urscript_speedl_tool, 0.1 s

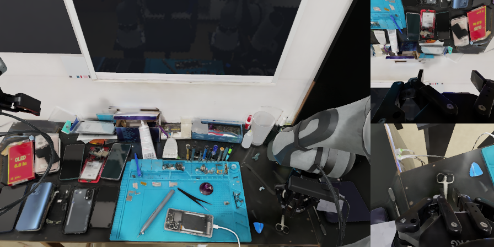R 355 777 308, -13 91 -39, -95 0 32, 22. L -393 428 411, -1 87 49, -100 -2 1, 88. Camera 827, 2 75 66, 100 -2 0

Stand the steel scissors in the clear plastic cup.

speedl(in_tool([0.006, 0.001, 0.024, 0.02, 0.03, -0.01]), a=5) # right
rq_move(192) # right
speedl(in_tool([0.000, 0.000, 0.000, 0.00, 0.00, 0.00]), a=5) # left
rq_move(0) # left
